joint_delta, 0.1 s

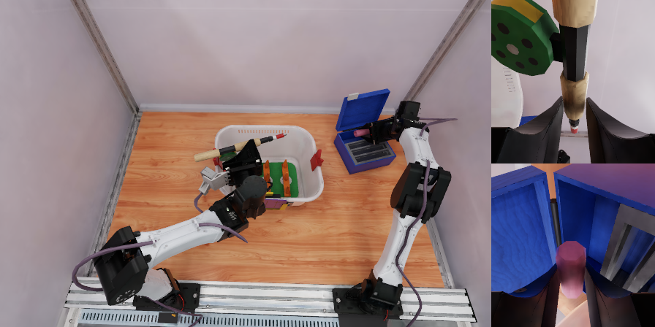R joints -15 137 119 -36 -19 65, 586 -373 85, 61 18 -77, -74 -22 -64, 24. L joints -56 84 57 24 -70 -94, 354 59 312, 97 26 -3, 2 2 100, 24. Camera -89 48 970, 51 3 -86, 3 -100 -1

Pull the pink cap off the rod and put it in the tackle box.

R500505489518499500476 L500500500500500500476
